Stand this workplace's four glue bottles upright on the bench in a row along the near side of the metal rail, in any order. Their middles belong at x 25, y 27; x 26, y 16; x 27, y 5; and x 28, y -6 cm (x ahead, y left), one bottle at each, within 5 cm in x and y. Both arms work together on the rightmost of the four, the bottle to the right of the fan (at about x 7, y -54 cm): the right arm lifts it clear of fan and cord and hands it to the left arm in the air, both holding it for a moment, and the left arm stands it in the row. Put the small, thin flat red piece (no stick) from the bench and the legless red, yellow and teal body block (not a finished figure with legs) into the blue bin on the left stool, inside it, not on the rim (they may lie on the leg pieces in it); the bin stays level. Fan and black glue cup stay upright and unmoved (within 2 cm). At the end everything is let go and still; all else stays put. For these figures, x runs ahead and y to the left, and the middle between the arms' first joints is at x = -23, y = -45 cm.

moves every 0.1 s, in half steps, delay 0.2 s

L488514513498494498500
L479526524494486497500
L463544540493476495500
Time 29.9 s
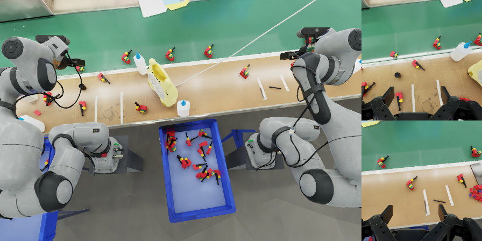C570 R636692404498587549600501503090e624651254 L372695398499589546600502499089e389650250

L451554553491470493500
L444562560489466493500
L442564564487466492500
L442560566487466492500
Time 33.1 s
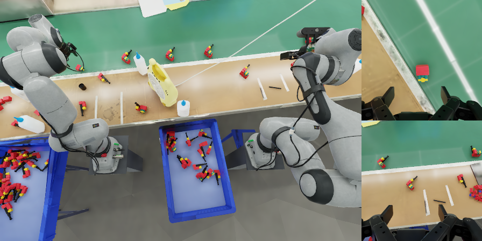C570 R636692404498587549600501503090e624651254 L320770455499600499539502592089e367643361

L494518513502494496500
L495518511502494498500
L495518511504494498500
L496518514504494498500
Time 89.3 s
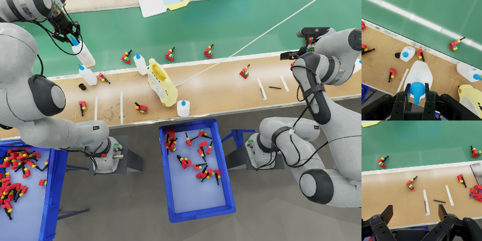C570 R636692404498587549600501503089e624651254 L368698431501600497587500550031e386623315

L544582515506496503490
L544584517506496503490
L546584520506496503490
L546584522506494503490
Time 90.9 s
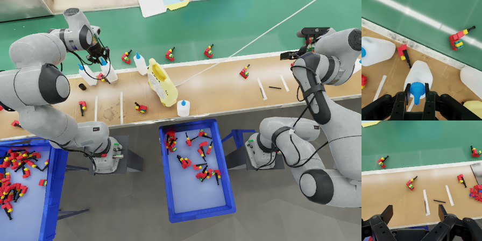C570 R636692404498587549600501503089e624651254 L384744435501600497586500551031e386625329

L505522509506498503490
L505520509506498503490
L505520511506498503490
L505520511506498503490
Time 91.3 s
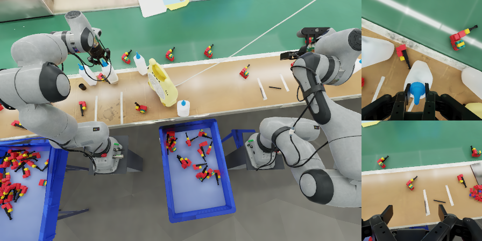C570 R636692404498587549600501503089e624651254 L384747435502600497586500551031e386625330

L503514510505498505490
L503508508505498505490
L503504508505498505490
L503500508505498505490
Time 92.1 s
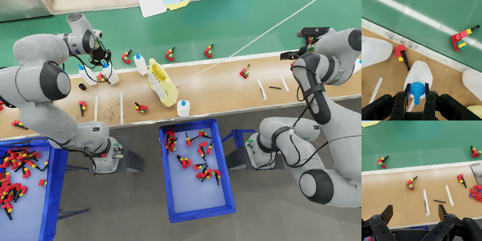C570 R636692404498587549600501503089e624651254 L385750435502600499585499552031e386625332

L496498502
L494498499
L494498499
L496498500
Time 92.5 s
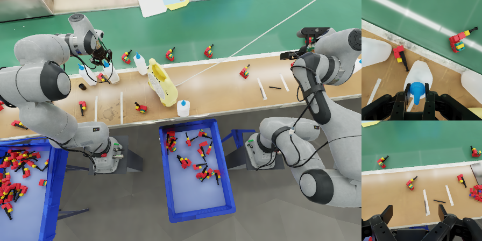C570 R636692404498587549600501503089e624651254 L385750436500600500585500552031e386625332

L496498498
L496498498
L496498498
L496498498
L496498498
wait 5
R481506494500494500500 L500496500500502500540
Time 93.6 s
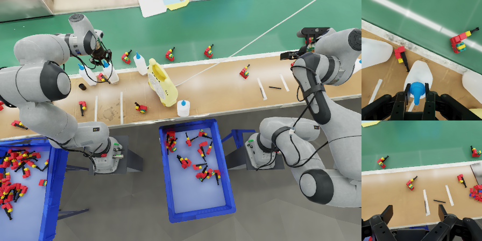C570 R636692404498587549600501503089e624651254 L384750436500600500585500553031e386625331

R459514485500490500500 L500496500500502500540
R434522476500482500500 L500496500500502500540
R413528467500476500500 L500498498500502500540
R406530460502474500500 L500472496498502500538
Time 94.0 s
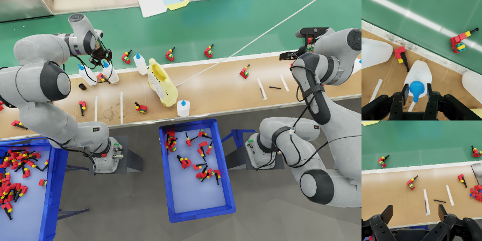C570 R634693404497588547600500505089e626652253 L384749436499600500585500552051e386625331

R407530457504474502500 L500444496498502498526
R426524463504480502500 L500438496498500498514
R436522464504482502500 L508420501
R440522467504482502500 L518414504
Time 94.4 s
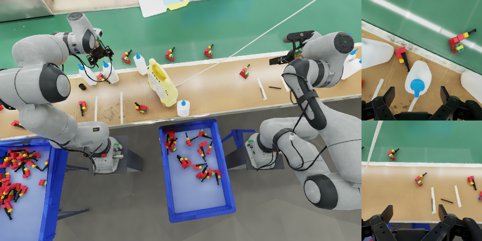C570 R621697400493589545599499517089e630655251 L384744436499600501585500552090e387624328

R435522468504482502500 L525408507
R449518474503486504500 L527432507
R439520469503484504500 L552450516
R430524465503480504500 L578468523495498495500
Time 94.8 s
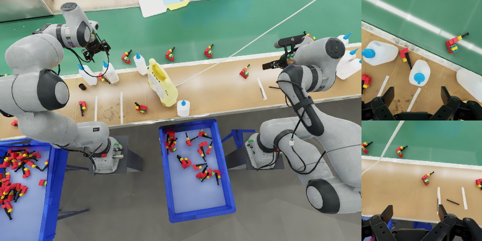C570 R614699397490589545597499524089e634658249 L384731436498600502585501552090e387623322

R439522469504482502500 L574484521495498495500
R432524466504480502500 L585500526495496495500
R424526463504478502500 L589514533495496495500
R414530459503476504500 L596530538493496495500
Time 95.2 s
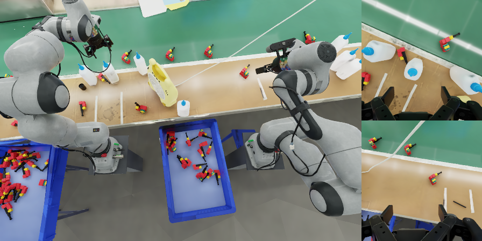C570 R606702394487589543595499532089e638660248 L392726437498600503586501552090e388623321

R408532459503474504500 L603542545493496495500
R406534459503474504500 L605548549493496495500
R406532460505474505500 L605550551495496495500
R408532463505476505500 L604548555497496496500
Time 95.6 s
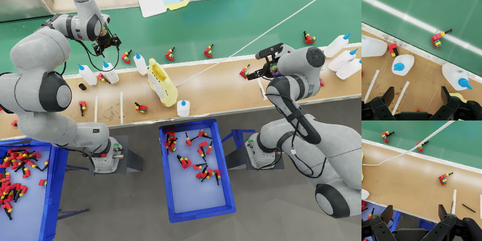C570 R593706389482590540590499543089e644661249 L404728440498600501585501552090e390624325

R408532465503476504500e537502512 L602546555
R408534465503476504500e532490518 L602544555
R409536467502476502500 L602542555
R409538471500476502500 L604542555
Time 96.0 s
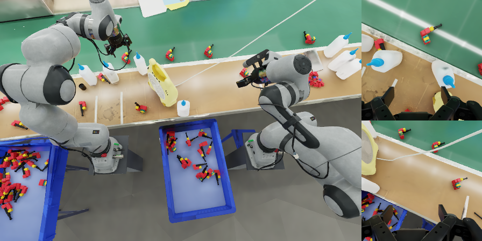C570 R580710383477589539584499554089e650661251 L418733444499600501585500553090e391626333

R405540470498474502500 L604542553
R403540472498474502500 L579536546
R401542470496474502500 L552530536
R401542470496474502500 L529524528
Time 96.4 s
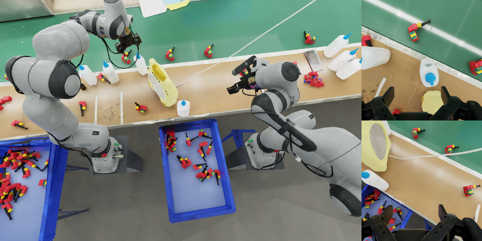C570 R567714378473589537577498564089e654657255 L431737448499600501585500553090e393628340

R401540470496472502500 L515518522
R399536470496472502500 L514516518
R397534469494472501500e465422570 L514514518
R397532469494472501500e453422575 L512516516
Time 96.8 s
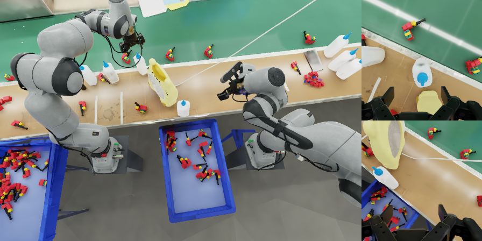C570 R554719373468589533568497573089e655649263 L433738450499600501585500553090e394630343

R397534471494474499500 L511514511
R396536477496474500500 L509510507
R394538477496474500500 L506502501
R391542483494472501500 L502496498
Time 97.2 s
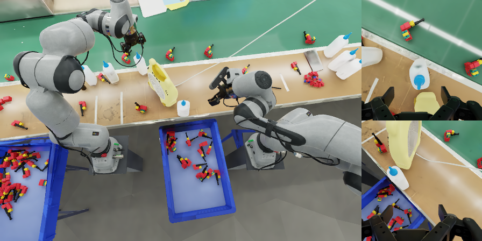C570 R541724368466590528559497581089e650640272 L434740452500600500584500554090e394631346

R393544487494472501500 L498494496
R392546493492472501500 L497494494
R393548499492472501500 L495496493
R419538500494480501500 L495496493
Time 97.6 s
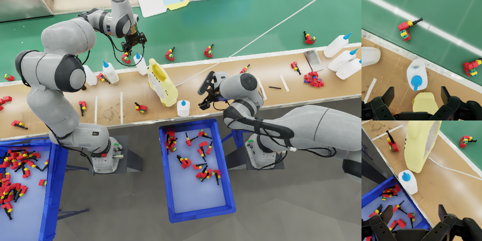C570 R528729366463590523547497588089e641631284 L435740453500600500584500554090e395631347

R425536505494482501500 L495496493
R431532506496484502500 L495496493
R435528508498484504500 L495496493
R449522508498488502500 L497496494
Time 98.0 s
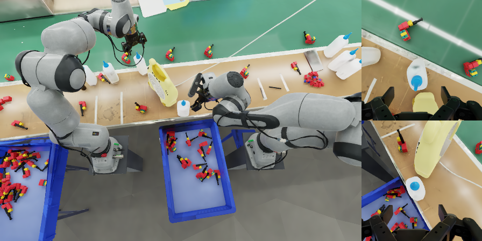C570 R518734366462591517538499593089e631625296 L435740453500600500584500554090e395631347

R457522509498490502500 L497496496
R463518510500490502500 L497498496
R464516512500492502500 L497500496
R468516512500492502500 L497502496
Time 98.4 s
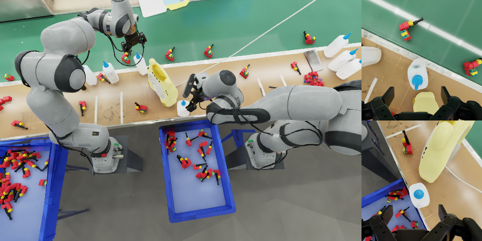C570 R512737366461591514533500594089e625624303 L435739452500600500584500554090e394631347

R470516513500492502500 L498502496
R472514513502492502500
R474514513502494500500
R476514513502494500500
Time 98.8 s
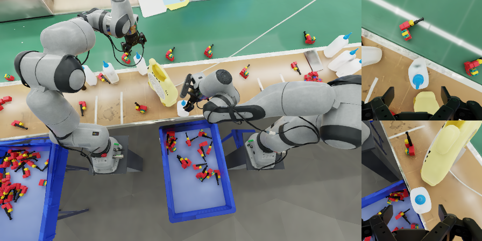C570 R508738367460591512530500595089e622623307 L434740452500600500584500554090e394631346

R480512512
R484508512
R490506513
R493504511
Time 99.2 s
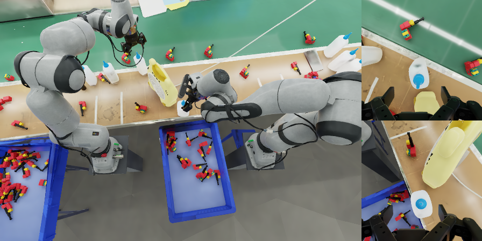C570 R506740367460591511528501596089e620623309 L434739451500600500584500554090e394631346

R495504511
R495504511
R497506512
R497506510
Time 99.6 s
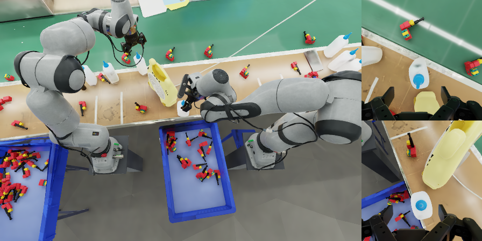C570 R505740367459591511528500596089e619623310 L434739451500600500584500554090e394631346

R499504506
hold
hold
hold
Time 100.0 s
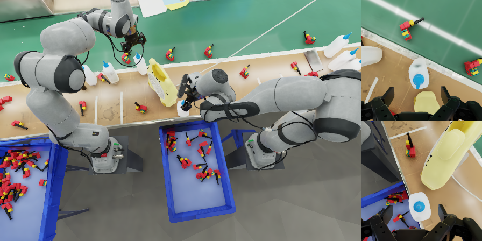C570 R505740369460591512527500596089e618623311 L434739452500600500584500554090e394631346

hold
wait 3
R502512502500498500462 L500518502500492500463
R502522504500494500462 L498530502500486500463
R502526504500494500464 L498534502500486500463
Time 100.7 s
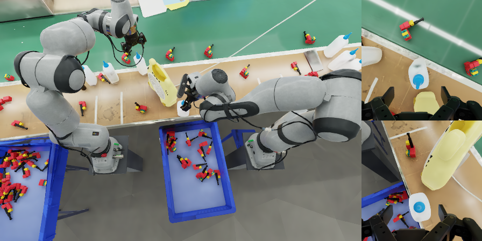C570 R505740369459591512527500596088e617623311 L434740452500600500584500554089e394631346

R503532504498494500481 L500538502498486500479
R503534504 L502536504498488500494
R503530504496496502500 L505534509498490500500
R502528502 L505532509498490500500
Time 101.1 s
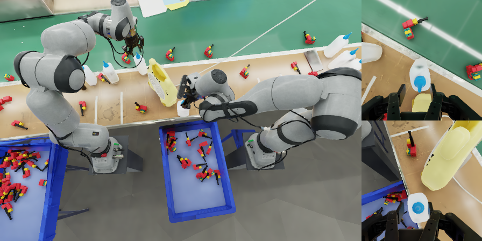C570 R505743369460591511523498597051e616623313 L433743451500600500580500560052e394631346

R500524498 L507532511500490500500
R498522496496498503500 L507532511500490500500
R497522494 L507532509500492500500
R497518494 L505526509
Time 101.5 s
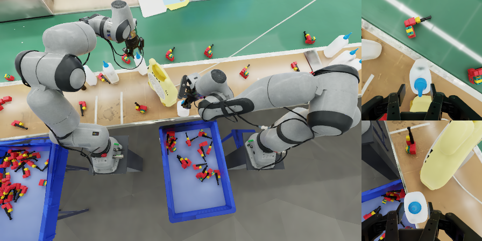C570 R505747371460591510521498598051e614624316 L433747451500600500577499564052e394632347

R497514492 L505520509
R497508492 L507514509
R497506492 L507512509
R497504492 L507512509
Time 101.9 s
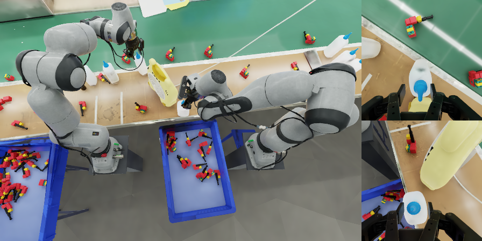C570 R505748371459591510520499598051e613624317 L433748451501600500575499566052e394632348

R499504492 L507510509
R499504494 L507508509
L505502509
L503498508
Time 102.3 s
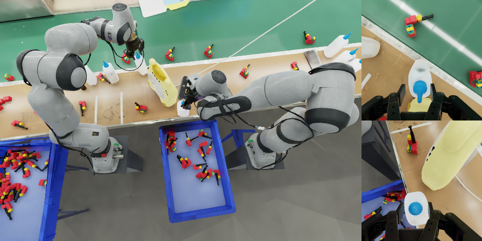C570 R505749370458591508521500598051e613624318 L434750451501600500575500566052e395632349

L499496506
hold
hold
L498500496
